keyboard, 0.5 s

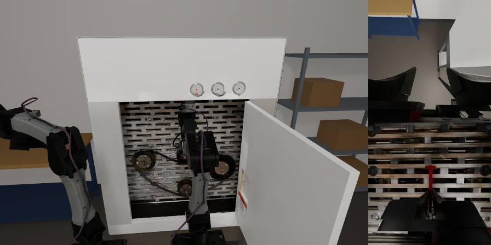R -1 271 1011, -7 -73 68, 100 0 10, 10. L -624 407 808, -9 54 84, 99 0 11, 87. Camera 871, 0 35 94, 100 0 0

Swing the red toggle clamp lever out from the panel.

R> d7 f2 s41 i3 j1 x10
